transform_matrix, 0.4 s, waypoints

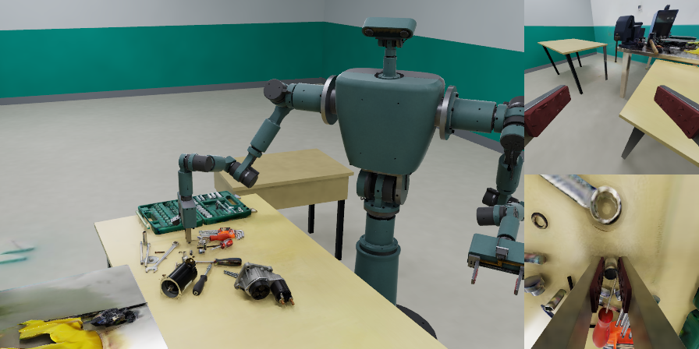R 426 -564 24, 0 0 -100, -71 -70 0, 12. L 514 417 180, 96 -1 -26, -1 -100 0, 86. Base. Camera 1753 471 862, -82 -46 -34, -49 87 0
right matrix: 0.702 -0.712 0.003 0.426 -0.712 -0.702 0.000 -0.564 0.002 -0.002 -1.000 0.024; gripper: 0.012
left matrix: 0.263 -0.006 0.965 0.514 -0.001 -1.000 -0.006 0.417 0.965 0.001 -0.263 0.180; gripper: 0.086
base: 0.000 0.000 0.000

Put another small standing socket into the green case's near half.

right matrix: 0.702 -0.712 0.003 0.426 -0.712 -0.702 0.000 -0.562 0.002 -0.002 -1.000 0.036; gripper: 0.000
left matrix: 0.261 -0.007 0.965 0.515 -0.002 -1.000 -0.007 0.416 0.965 0.000 -0.261 0.180
